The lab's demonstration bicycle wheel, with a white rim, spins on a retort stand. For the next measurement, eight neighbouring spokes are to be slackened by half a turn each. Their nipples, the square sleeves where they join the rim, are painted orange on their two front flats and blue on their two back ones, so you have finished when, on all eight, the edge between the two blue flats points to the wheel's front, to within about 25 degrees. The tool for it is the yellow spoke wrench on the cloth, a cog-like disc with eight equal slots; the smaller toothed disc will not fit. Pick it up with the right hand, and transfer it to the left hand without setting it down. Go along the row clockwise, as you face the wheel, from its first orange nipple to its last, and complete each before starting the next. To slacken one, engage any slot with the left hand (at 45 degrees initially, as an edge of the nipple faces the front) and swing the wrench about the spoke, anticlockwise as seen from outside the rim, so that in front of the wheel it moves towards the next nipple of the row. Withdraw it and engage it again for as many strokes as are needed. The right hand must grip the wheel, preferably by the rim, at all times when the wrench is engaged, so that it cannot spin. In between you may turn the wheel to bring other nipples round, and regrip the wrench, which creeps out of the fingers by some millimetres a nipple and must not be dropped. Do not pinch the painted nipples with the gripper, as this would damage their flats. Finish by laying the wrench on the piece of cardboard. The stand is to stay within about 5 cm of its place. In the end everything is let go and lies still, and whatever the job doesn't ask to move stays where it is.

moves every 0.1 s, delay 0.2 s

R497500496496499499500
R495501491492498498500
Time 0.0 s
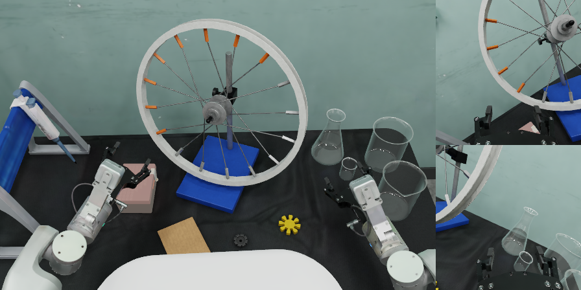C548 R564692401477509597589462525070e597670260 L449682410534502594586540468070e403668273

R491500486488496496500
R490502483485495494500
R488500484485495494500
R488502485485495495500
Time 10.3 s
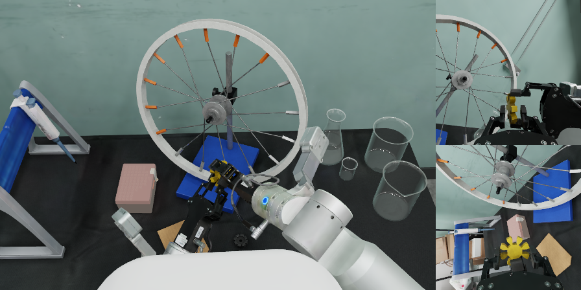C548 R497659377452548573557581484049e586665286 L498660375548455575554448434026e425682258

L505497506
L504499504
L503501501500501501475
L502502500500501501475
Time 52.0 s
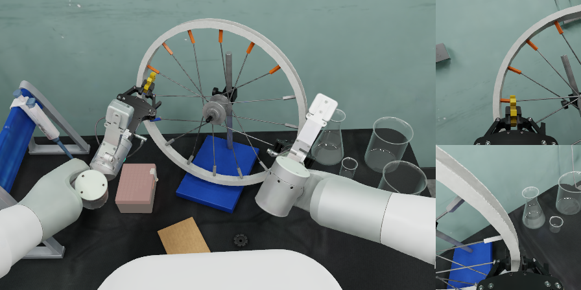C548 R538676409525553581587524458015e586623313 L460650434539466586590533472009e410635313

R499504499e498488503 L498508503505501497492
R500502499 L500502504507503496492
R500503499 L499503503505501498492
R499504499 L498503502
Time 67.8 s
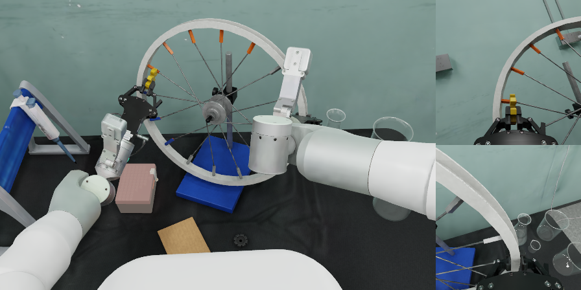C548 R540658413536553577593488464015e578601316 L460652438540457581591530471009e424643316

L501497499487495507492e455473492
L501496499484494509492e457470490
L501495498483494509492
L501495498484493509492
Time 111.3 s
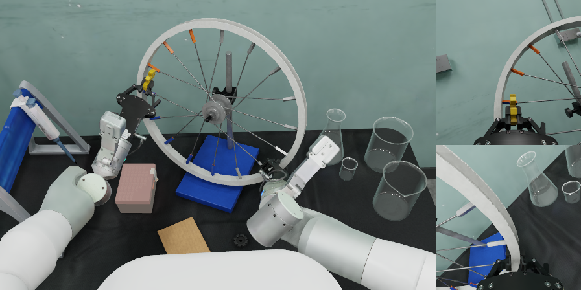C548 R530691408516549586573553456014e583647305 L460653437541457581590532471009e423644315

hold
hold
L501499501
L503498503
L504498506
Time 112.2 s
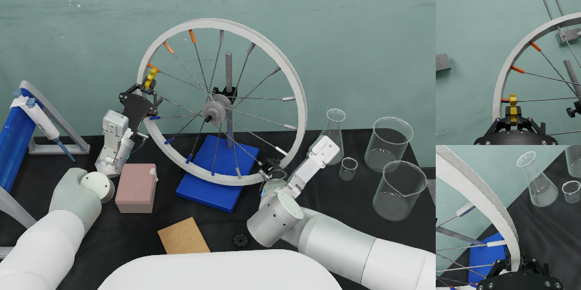C548 R530691408516549586573553456014e583647305 L460652440540458582591532472009e426644316

L502498500492497505492
L502498498488496507492
L502497498485494509492
Re501494503 L502497498484494509492
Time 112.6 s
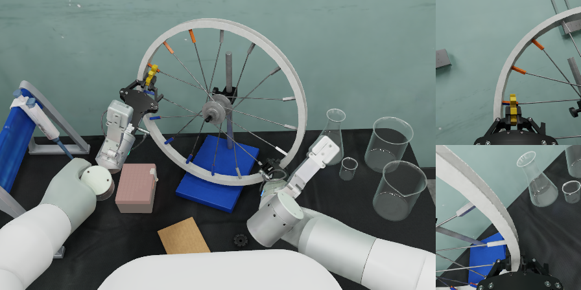C548 R530691408516549586573553456014e583646306 L461651440537472589590534473009e415636314

Re501494503 L502497498484494509492e475477492
L502497498484494509492e482479494
L502497498484494509492
L503497498484494509492
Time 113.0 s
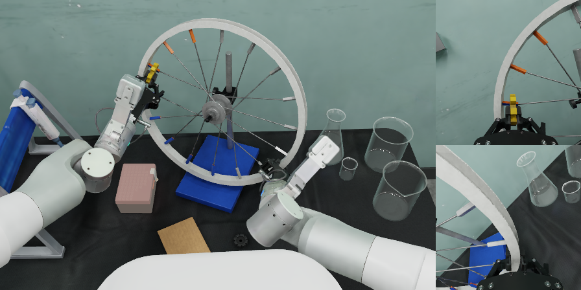C548 R530691408516549586573553456014e583645306 L461650440531495595589538473009e406627313

L503497499484493510492
L503497499484493510492
L503497499484494509492
L503498500484494509492
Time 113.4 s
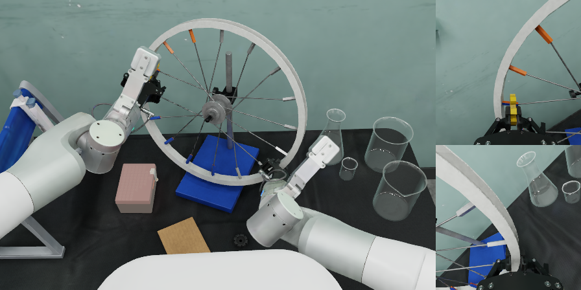C548 R530691408516549586573552456014e583645306 L462649440519523595586542473009e406618314

L503498500484494510492
L503498501484493510492
L503498501484493509492
Re501493503 L503499501484493509492
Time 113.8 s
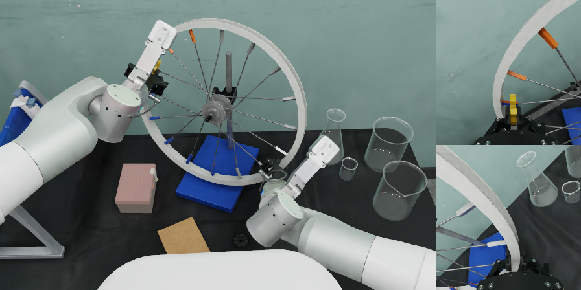C548 R530691408516549586573552456014e583645306 L462648441506546589584546471009e414610318

Re501493504 L503499501484493509492
L503499501484493510492
L503499502484493510492
L502500501486494508492
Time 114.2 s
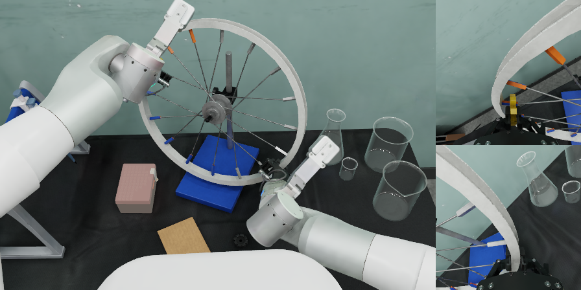C548 R530691408516549586573552456014e584644307 L463647441491565575581548468009e431604323

L501499501490495506492
L500498499498499502492
L499498498505502498492
L499497495510505494492
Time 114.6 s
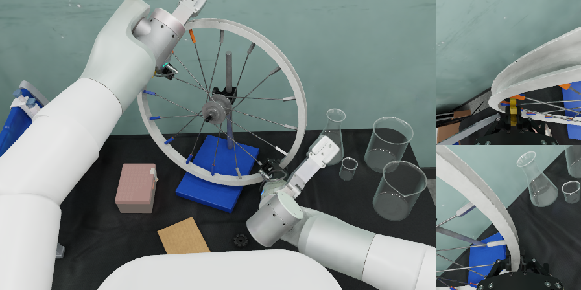C548 R530691408516549586573552456014e584644307 L464647441484572568580550466009e440601324

L500496492513506493492e443501491
L501497489514507491492e444503487
Re501494503 L499496488515508492492
R502497500499500498490e502490504 L496501489514507492492
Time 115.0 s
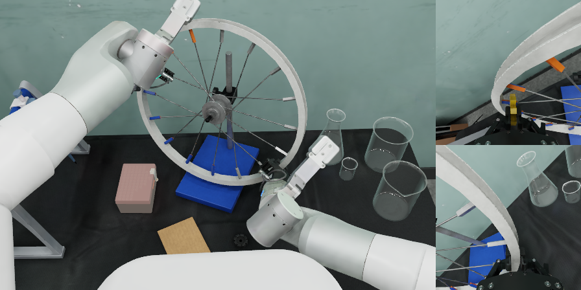C548 R530691408516549586573552456014e584643307 L464645439495559581582548469009e424603321

R505493500498499496490 L495505491514507492492
R506490500498498494490 L495507493514507492492
R507489500497498493490 L494510494513506493492
R508487500497498493490 L494512495513506493492
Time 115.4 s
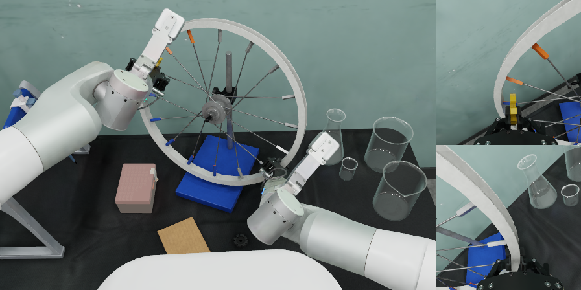C548 R532688408518550585577547456014e585639308 L463644437512536593585545472009e408608315

R508486500497498492490 L495512496513506492492
R508485500497498492490 L494513496513506492492
R508485501496498492490 L495514496513506493492
R507485501496498492490e502478506 L495514497513506493492
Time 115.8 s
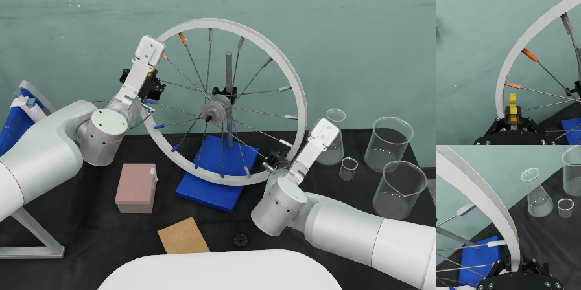C548 R535684408521551583582537457014e586635310 L462645436522516596587542473009e402615311

R506484501497498492490e501477507 L494514499513506493492
R506484501497498492490 L494514500513506493492
R505486501497498493490 L496514500512506493492
R503492501498499496490 L498512500507504496492
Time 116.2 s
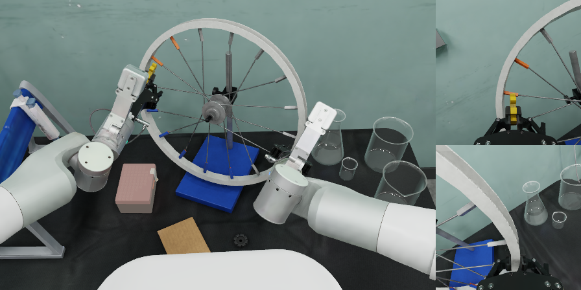C548 R537678409524553581587525458014e586628312 L460647435531493595589538474009e401623310

R502494500499499497490 L498510501507503496492
R502493500499499496490e498484504 L499505501511505494492
R502494500499500497490e498483504 L498509501508504496492
R501497500 L498510502508503496492
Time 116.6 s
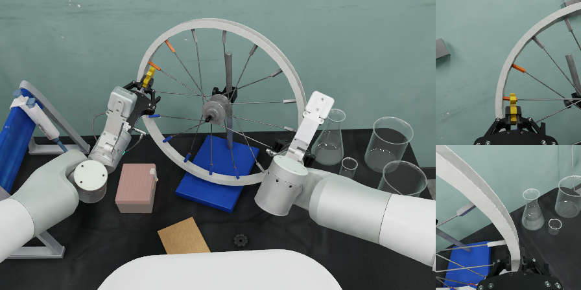C548 R538675409526553581589519459014e586625312 L460649435537477590590535473009e406631311

L499506502512505494492
L500509501508503496492
Re498489502 L499509503505501497492
Re498486503 L501503504507503496492
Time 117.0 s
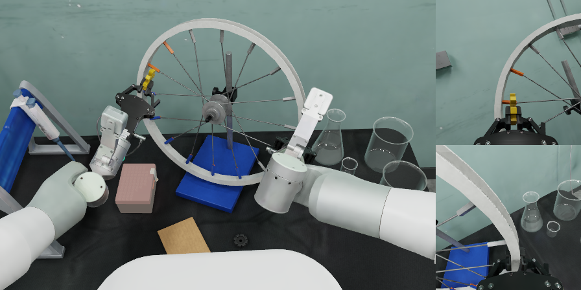C548 R538674409526553581590518459014e586621313 L459652435540463584590533472009e415639314

L500504503504502498492
L499504501
hold
hold
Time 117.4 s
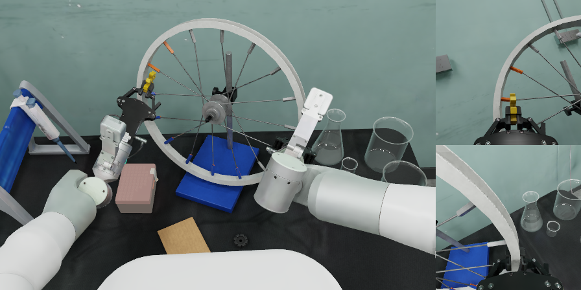C548 R538674409527553581589518459014e585619314 L459653436541457581590532472009e424644315

hold
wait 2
L502500504
L503499507
L503498509
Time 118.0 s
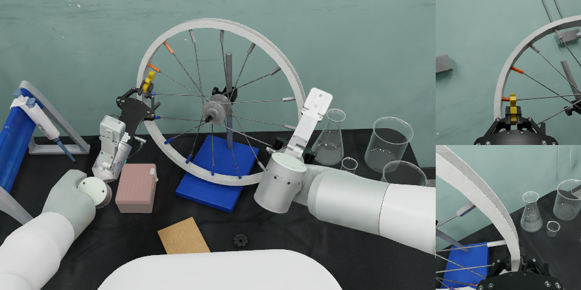C548 R538674409527553581589518459014e585619314 L459653437541457581590532471009e425644315

L503497508
L502498506499500500492
L502498505497499501492
L500497503494497503492
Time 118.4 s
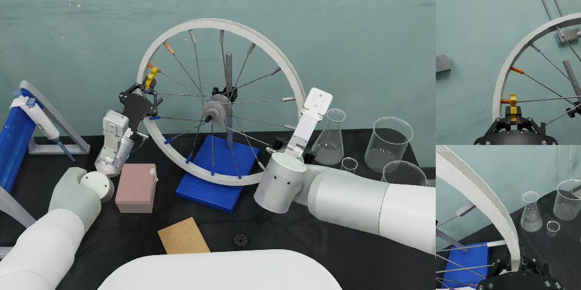C548 R538674409527553581589518459014e585619314 L461652439542458581590532471009e427644316

L500498500492497505492
L500498497488496507492
L500497497485494508492
L501497497484494509492e465473491
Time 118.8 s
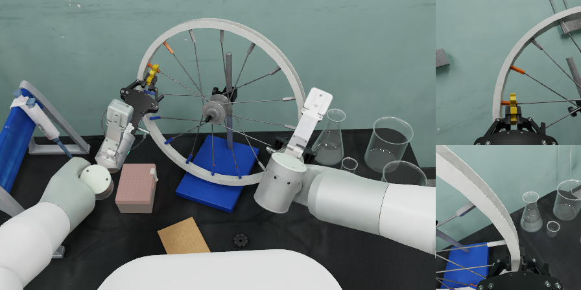C548 R538674409527553581589518459014e585619314 L461651441539470587590534472009e417637315

L501496497484494509492e475476492
L501496498484493509492
L501496498484493509492
L502496499485493509492
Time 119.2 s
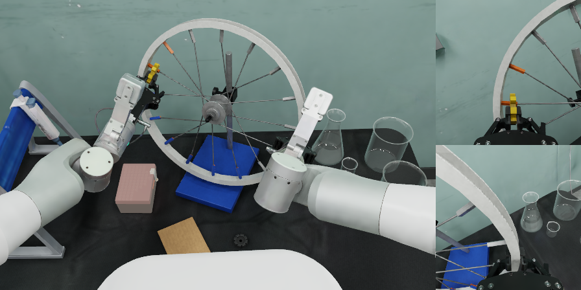C548 R538674409527553581589518459014e585619314 L461650440530500595588539472009e405625313

L502496499485494509492
L502496499484494509492
L502496500484493509492
L502496501484493509492
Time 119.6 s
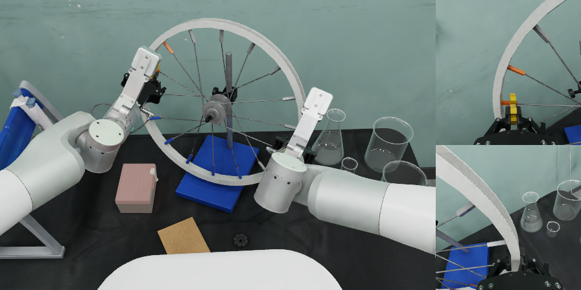C548 R538674409527553581589518459014e585618314 L462649440521522595586542471009e405617314

L503497501484493509492
L503497501484493509492
L503497502484493509492
L503497502484493509492
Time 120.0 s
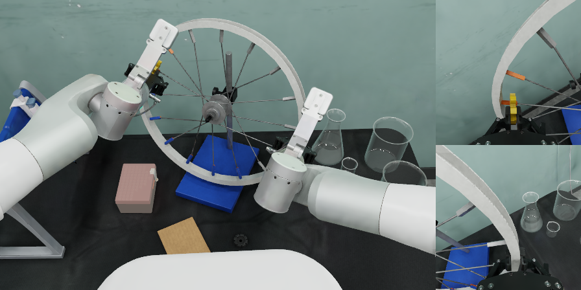C548 R538674409527553581589518459014e585618314 L462648440507545589584546470009e413609318

L503498502484493509492
L503498503484493509492
L503498503484493510492
L502499502489494507492
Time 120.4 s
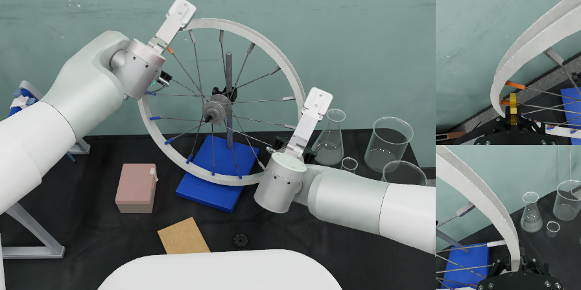C548 R538674409527553581589518459014e585618314 L463647441493565576581548467009e429603323

L501498501494496504492
L501499501496498503492
L501499501496498503492
L500499500499499501492
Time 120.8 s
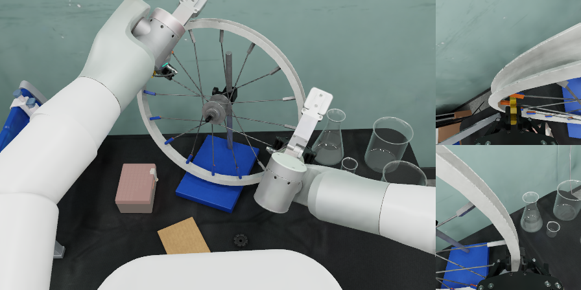C548 R538674409527553581589518459014e585618314 L464647441484573566579549465009e445600325

L500499500503500499492
L500499499504502497492
L500499499504502497492
L500497496508504495492e457493496
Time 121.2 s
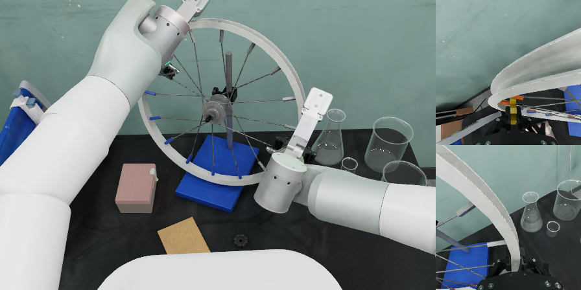C548 R538674409527553581589518459014e585618314 L464647441483572567579550466009e444599324

L501496493512506492492e444495492
L500495490515508492492
L499496489515508491492
L499502489514508490492
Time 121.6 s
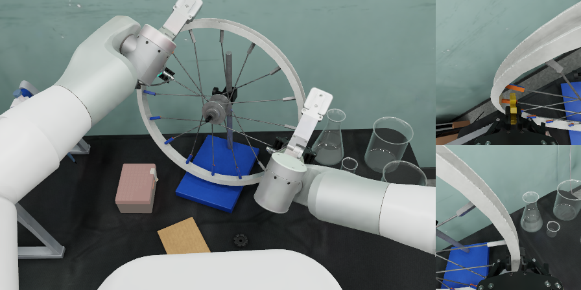C548 R538674409527553581589518459014e585618314 L463644439493561579581549469009e426599321

L497504491514507491492
L497507493514507491492
L497508495514507491492
L495511496514506491492
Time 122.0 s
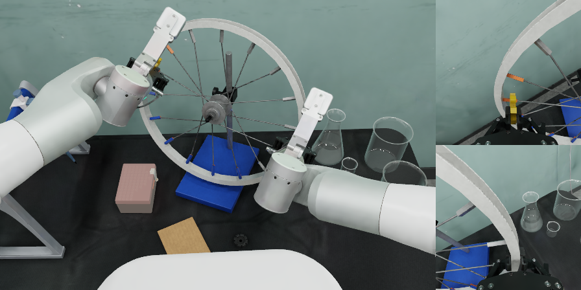C548 R538674409527553581589518459014e585618314 L463644436511539591584546470009e409605315

L495511496514506491492
L495512496513507491492
L495512497513507492492
L494513498514506492492
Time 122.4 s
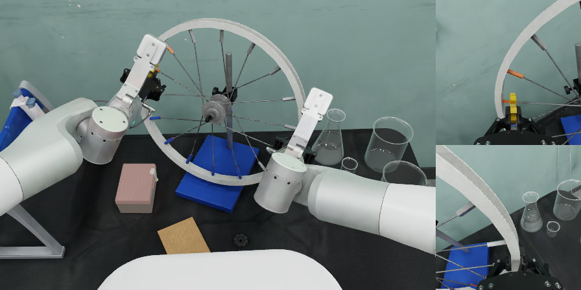C548 R538674409527553581589518459014e585618314 L462645435522519596586542472009e402612311

L494513499514506491492
L494514499513506491492
L496513500513506492492
L497513500514506492492
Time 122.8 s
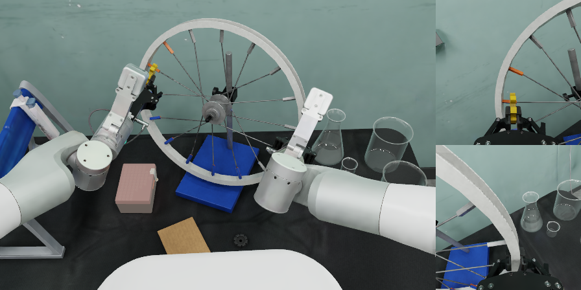C548 R538674409527553581589518459014e585618314 L460648435532495595588538472009e402621310

L497511501514506492492
L498510501508504495492
L499508502508503495492
L499503503511505493492
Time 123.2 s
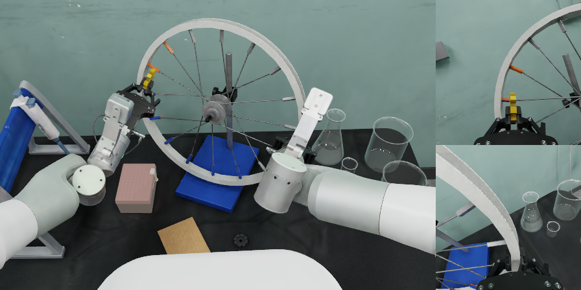C548 R538674409527553581589518459014e585618314 L459652435538476589589536472009e408631312

L499507502508504495492
L498506504507502496492
L500503504508503495492
L501504503505501497492
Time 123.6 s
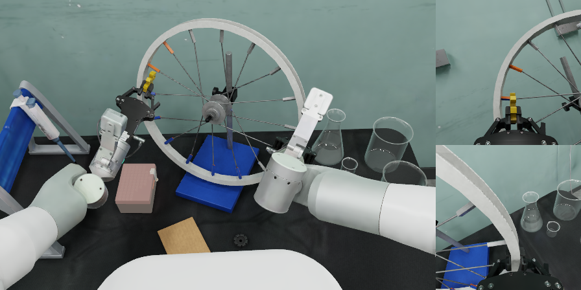C548 R538674409527553581589518459014e585618314 L459652436541462583590533470009e417639315

L499503501
hold
hold
hold
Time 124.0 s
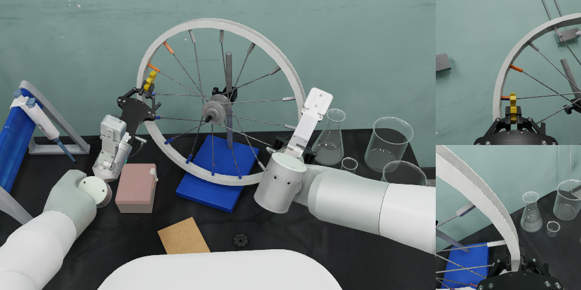C548 R538674409527553581589518459014e585618314 L459654437541458581590532471009e425644316

hold
L501498501
L501497503500501499492
L502497505
Re498490502 L502497507
Re498487502 L503499506499499500492
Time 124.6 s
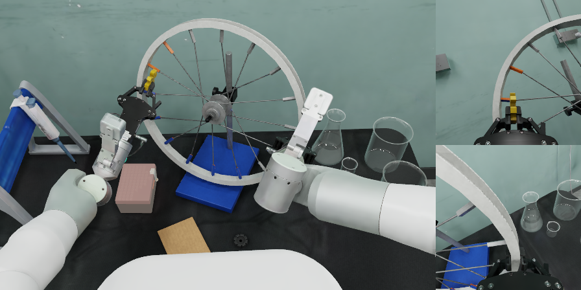C548 R538674409527553581589518459014e585617314 L460652438542457580590532470009e426644316

L502499505498498501492
L503498502494498503492
L502497500492497505492
L502497498488496507492
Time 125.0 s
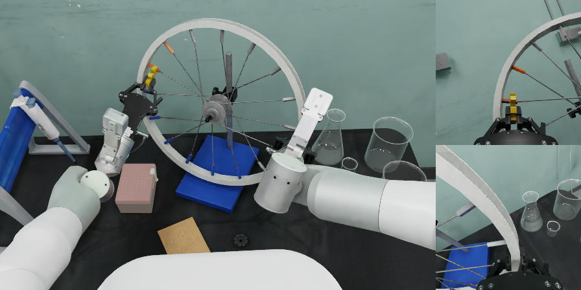C548 R538674409527553581589518459014e584615315 L460652440540461583591532472009e424641316

Re498489502 L502496498485494509492e458469491
Re497488502 L502496498483494510492e464470490
L501496498483494509492
L502496498484494509492
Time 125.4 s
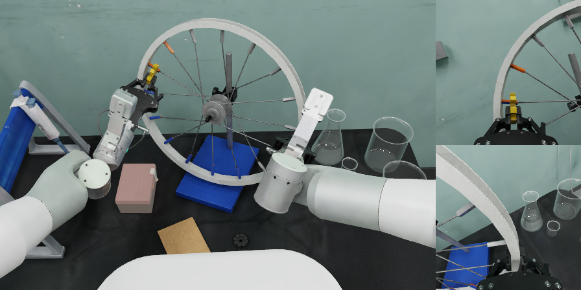C548 R538674409527553581589518459014e584614315 L461651440536483592589536472009e410630314

L502496498484493509492
L502496498484493509492
L503496499484494509492
L503496499484494510492
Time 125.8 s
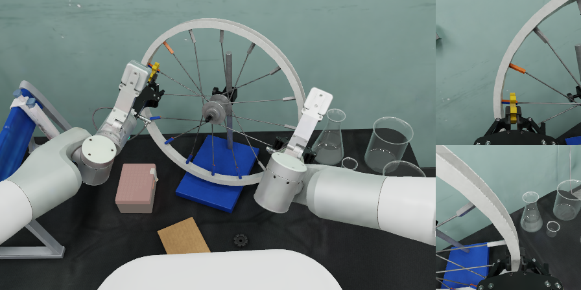C548 R538674409527553581589518459014e584613315 L461650439527509596588539472009e404620313

L503496500484493510492
L503496500484493510492
Re498494501 L503496501484493509492
Re498494501 L503497501484493509492
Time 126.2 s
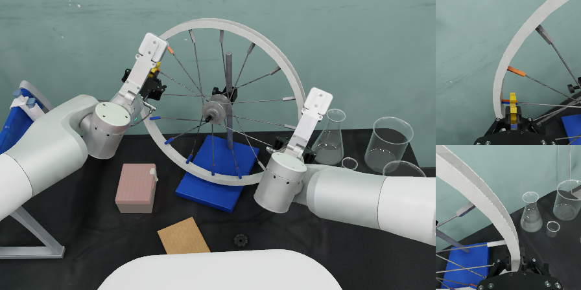C548 R538674409527553581589518459014e583612315 L462648439514534593585544471009e408611315

L503497501484494510492
L503497502484494510492
L503498502484493509492
L503498502484493509492
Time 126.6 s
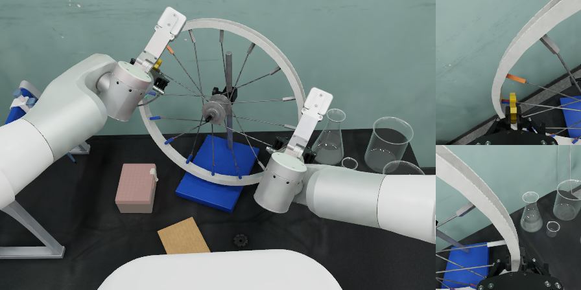C548 R538674409527553581589518459014e583611315 L463647440501556583582547468009e420604320

L503498502484493510492
L503499502487494509492
L502499502490494507492
L501499500498498501492
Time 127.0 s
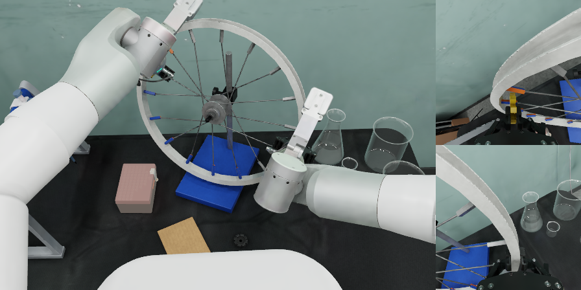C548 R538674409527553581589518459014e583611315 L464646441486572569580549465009e436599324

L500498498505501498492
L500497494510505493492
L501496491512506492492
L501497489514508490492e441500487
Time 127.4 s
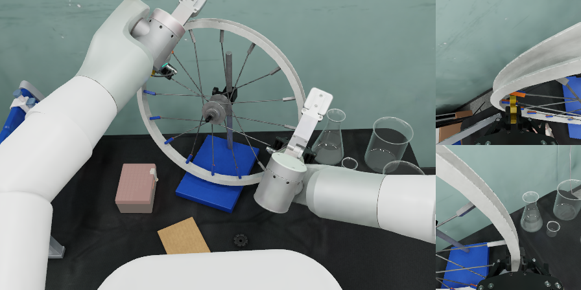C548 R538674409527553581589518459014e583611315 L463645440487569572580550467009e436599323

L500499488515508491492e447502485
R501497500499499498490 L495502489514507493492
R502493500498499496490 L495505490513507492492
R503489501497498494490 L495508492514507491492
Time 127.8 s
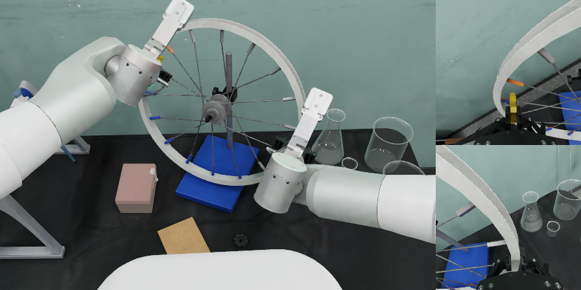C548 R538674409527553581590517459014e583610315 L464643437502551586583547469009e416601318

R503488502497498493490 L494510494514507491492
R503486502497498492490 L494514495513506492492
R502485503496499492490 L494514495513506492492
R502484503496498492490 L495514496513506492492
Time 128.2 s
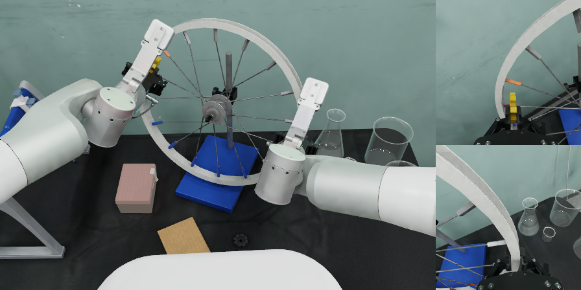C548 R539669410529553580592507461014e582607315 L462644435517530594585544471009e404607313

R502483503496498491490 L494515497513506492492
R501484504497498491490 L494515498513506492492
R500484504497498491490 L493515499513506492492
R500485504497498492490 L493515499513506492492
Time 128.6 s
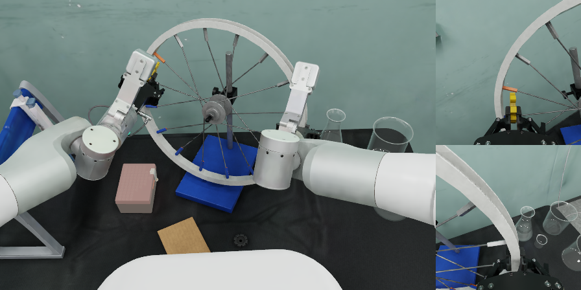C548 R540663412534553578593494464014e580603316 L462646434528506596587540472009e401616310

R500486503497498493490 L495515500512506493492
R500491502498499496490 L497513500507503496492
R499493502498499496490 L498511501508503496492
R499492502498499496490 L499506501511505493492
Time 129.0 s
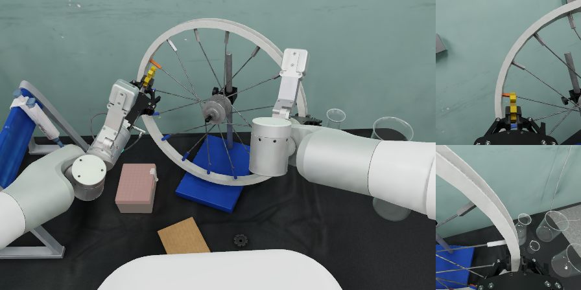C548 R540658413536553577593485467014e577599316 L459650434535487593589537472009e403625311

R499494501499499497490 L497510502507504495492
R500497500 L498510502508503496492
L498506503511504494492
L500510502508504495492
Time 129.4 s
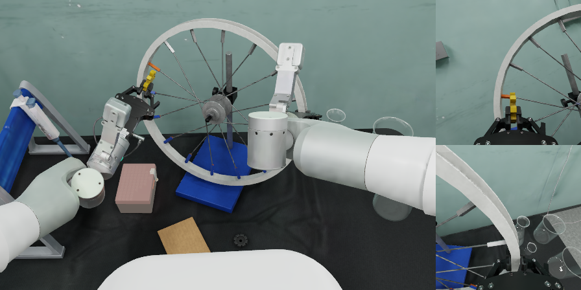C548 R540657414537553576593481468014e576598316 L459651434539471587590534471009e409632313

L498508503507502496492
L499505504508503496492
L500505503504501497492
L499505502
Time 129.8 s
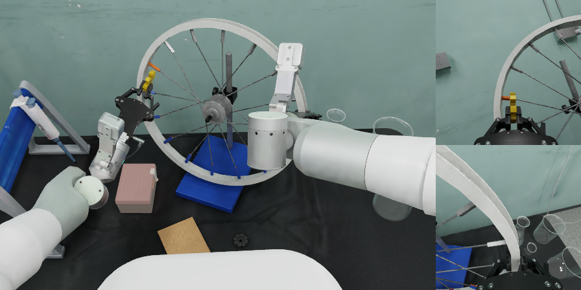C548 R540657414537553576593481468014e576598316 L459653435542457580590532470009e419641315

hold
hold
hold
hold
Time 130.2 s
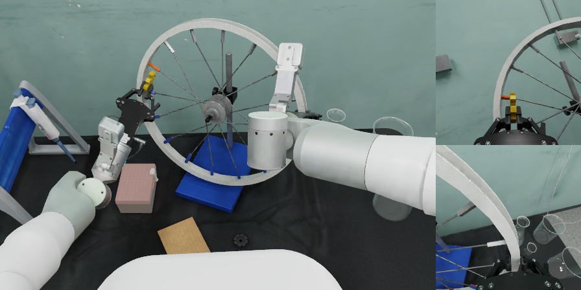C548 R540657414537553576593481468014e576598316 L459654436541457580590531470009e424644316

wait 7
L501498503500501501492
L502496506501501502492
L502495507
L503495507
L503496505499499501492
L502497505498499502492
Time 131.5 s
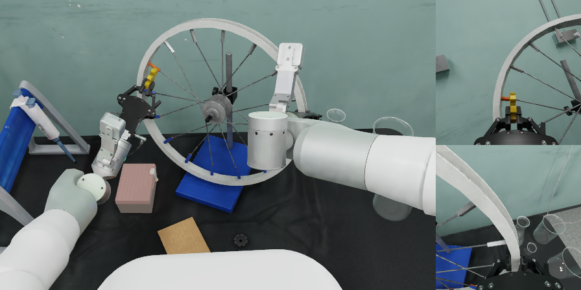C548 R540657414537553576593481468014e576598316 L460652438543457580589533469009e427644316

L502497501495498504492
L501497499492497505492
L501497497488496507492
L501496497485494509492e457469490
